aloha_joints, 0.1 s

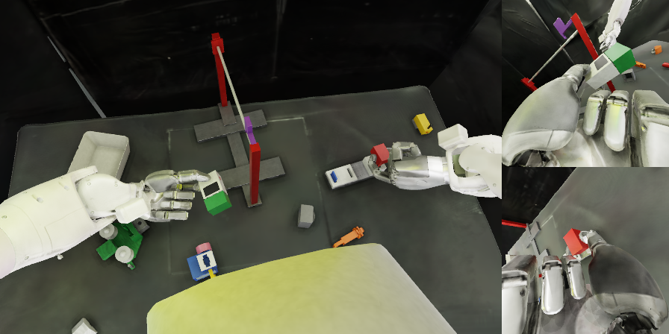R joints 91 -68 -35 76 136 -48 -33, 475 -343 88, 85 18 -49, 20 -98 -1, 25, tips -49 -79 198, -46 -112 198, -27 -77 97, -7 -79 92, 11 -86 82. L joints 100 -40 -50 79 54 33 -29, 432 73 179, -12 -95 27, -16 -25 -95, 25, tips -47 76 195, -48 112 195, -27 78 98, -5 80 94, 13 86 84. Camera 171 32 800, 41 -7 -91, -17 -99 0
[1.751, -0.690, -0.871, 1.385, 0.949, 0.569, -0.508, 0.26, -0.047, 0.076, 0.195, -0.048, 0.112, 0.195, -0.027, 0.078, 0.098, -0.005, 0.080, 0.094, 0.013, 0.086, 0.084, 1.585, -1.186, -0.602, 1.318, 2.377, -0.838, -0.570, 0.27, -0.049, -0.079, 0.198, -0.046, -0.112, 0.198, -0.027, -0.077, 0.097, -0.007, -0.079, 0.092, 0.011, -0.086, 0.082]

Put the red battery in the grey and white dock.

[1.751, -0.690, -0.871, 1.385, 0.949, 0.569, -0.508, 0.00, -0.047, 0.076, 0.195, -0.048, 0.112, 0.195, -0.027, 0.078, 0.098, -0.005, 0.079, 0.094, 0.013, 0.086, 0.084, 1.577, -1.179, -0.604, 1.310, 2.374, -0.833, -0.578, 0.00, -0.049, -0.079, 0.198, -0.046, -0.112, 0.198, -0.027, -0.077, 0.097, -0.007, -0.079, 0.092, 0.011, -0.086, 0.081]
